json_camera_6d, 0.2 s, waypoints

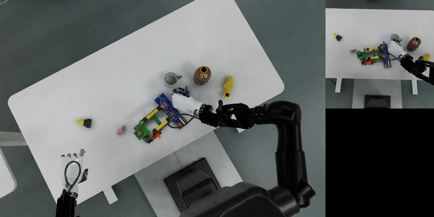R 80 -63 1327, -2 -16 99, -100 5 -1, 30, tips -67 132 180, -67 177 195, -65 125 143, -84 131 131, -103 137 120. L -293 200 1125, 31 -11 94, -14 -99 -7, 62, tips 38 100 195, 39 192 208, 45 124 155, 66 127 146, 87 134 139. Camera 1395, 0 -11 -99
{"right": {"position": [0.080, -0.063, 1.327], "rotation": [0.047, 0.985, 0.166, -0.999, 0.050, -0.015], "gripper": 0.030, "thumb": [-0.067, 0.132, 0.180], "index": [-0.067, 0.177, 0.195], "middle": [-0.065, 0.125, 0.143], "ring": [-0.084, 0.131, 0.131], "little": [-0.103, 0.137, 0.120]}, "left": {"position": [-0.293, 0.200, 1.125], "rotation": [-0.941, 0.106, 0.322, -0.136, -0.988, -0.073], "gripper": 0.062, "thumb": [0.038, 0.100, 0.195], "index": [0.039, 0.192, 0.208], "middle": [0.045, 0.124, 0.155], "ring": [0.066, 0.127, 0.146], "little": [0.087, 0.134, 0.139]}}

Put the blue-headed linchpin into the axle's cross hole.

{"right": {"position": [0.070, -0.062, 1.332], "rotation": [0.077, 0.971, 0.228, -0.997, 0.080, -0.004], "gripper": 0.036, "thumb": [-0.067, 0.133, 0.179], "index": [-0.067, 0.176, 0.195], "middle": [-0.065, 0.125, 0.143], "ring": [-0.084, 0.131, 0.131], "little": [-0.103, 0.137, 0.120]}, "left": {"position": [-0.293, 0.200, 1.125], "rotation": [-0.941, 0.104, 0.323, -0.134, -0.988, -0.072], "gripper": 0.067, "thumb": [0.038, 0.101, 0.195], "index": [0.039, 0.191, 0.208], "middle": [0.045, 0.124, 0.155], "ring": [0.066, 0.127, 0.146], "little": [0.087, 0.134, 0.139]}}
